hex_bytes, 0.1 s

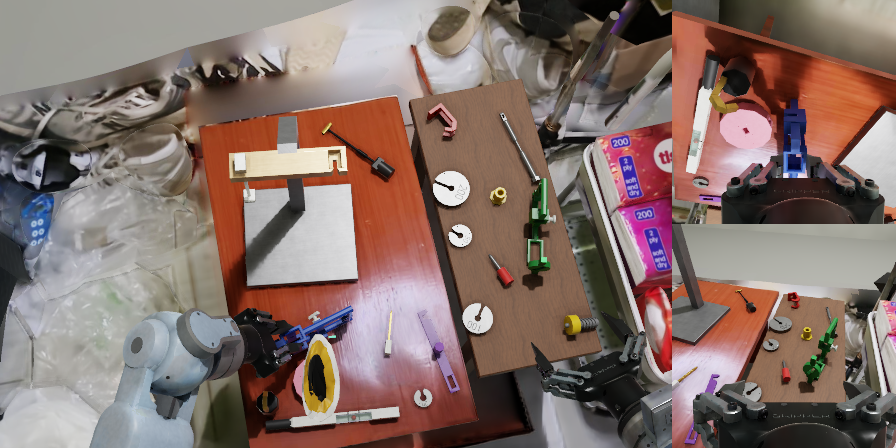R 310 1207 231, -32 59 74, 92 -2 40, 103. L -59 1287 231, 45 86 22, -45 0 89, 24. Camera 1352, 0 95 30, 100 0 0

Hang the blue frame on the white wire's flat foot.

8008008008008008000007F28018048047FA80CFFF
